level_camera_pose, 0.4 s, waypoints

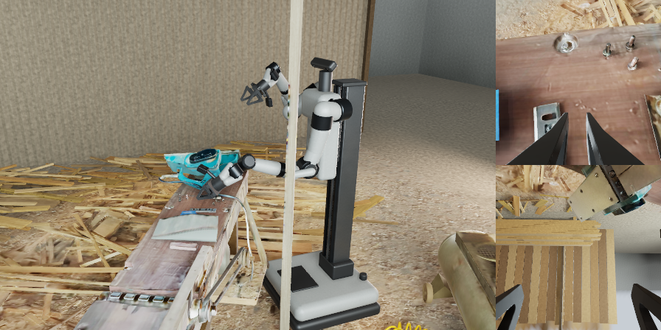R -10 446 2144, -75 60 -26, 34 2 -94, 89. L -205 769 1710, -78 62 12, 19 6 98, 15. Camera 818, 0 34 94, 100 0 0
R498612786425560474534502406089 L449692678422562512519506598015

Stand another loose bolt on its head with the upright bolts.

L475698692437578502509505599017
